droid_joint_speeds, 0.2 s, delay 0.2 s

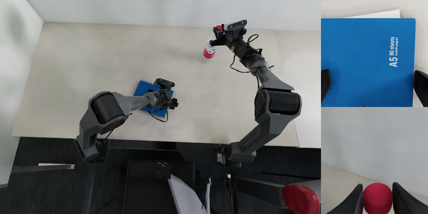R joints -4 108 -68 -62 -31 49, 533 -236 232, 87 39 -31, 41 -91 2, 31. L joints -58 117 -66 26 38 -59, 261 13 24, 30 4 -95, -28 -95 -13, 98. Camera -41 15 878, 29 0 -96, 3 -100 1

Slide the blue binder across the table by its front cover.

[0.00, 0.01, 0.01, 0.02, -0.01, -0.03, 0.79, 0.34, -0.20, 0.36, 0.10, -0.24, 0.14, 0.00]
